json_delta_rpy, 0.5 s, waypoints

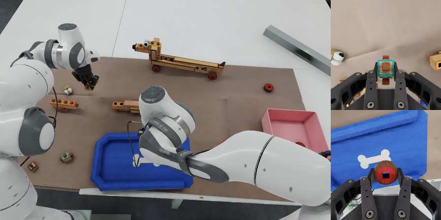R 318 39 156, -3 -1 -100, -13 -99 2, 52. L 633 414 98, -9 2 -100, -27 -96 0, 32. Camera 0 -1 975, 51 1 -86, 6 -100 2

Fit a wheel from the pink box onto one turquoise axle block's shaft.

{"right": {"position": {"x": -2.8, "y": 43.0, "z": -60.4}, "rotation": {"roll": 0.5, "pitch": -1.2, "yaw": 0.9}, "grip": 0.13}, "left": {"position": {"x": -4.8, "y": -3.1, "z": 5.4}, "rotation": {"roll": 1.2, "pitch": 4.9, "yaw": -12.1}, "grip": 0.00}}
